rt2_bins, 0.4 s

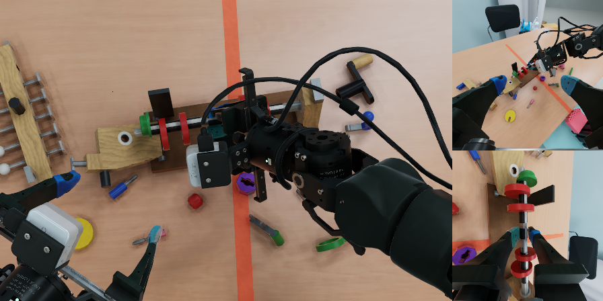R 341 21 69, 52 58 -63, 73 8 68, 14. L 203 128 218, 75 -57 -34, -60 -80 3, 92. Camera 40 25 918, 30 -2 -95, -6 -100 0

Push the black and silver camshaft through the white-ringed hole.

0 126 135 133 134 128 134 255 128 128 128 128 128 128 0
